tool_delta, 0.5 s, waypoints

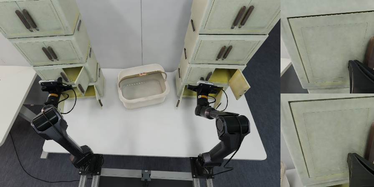R 356 767 584, 20 6 98, 98 5 -20, 0. L -507 756 592, -11 13 99, 99 5 10, 0. Camera 1024, -2 84 54, 100 2 0

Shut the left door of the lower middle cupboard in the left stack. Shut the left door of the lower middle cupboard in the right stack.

R490522472499498498500 L498503482503500501500
